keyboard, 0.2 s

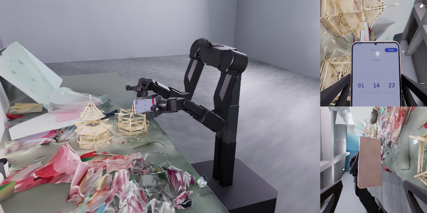R -102 575 1761, 6 14 -99, -15 98 13, 99. L -85 584 1613, -94 14 31, -9 -98 17, 79. Camera 791, 0 34 94, 100 0 0

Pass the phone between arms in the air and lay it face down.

R> d9 s35 k7 q5 l8 L> d1 r8 w4 i4 q1 j2 x15
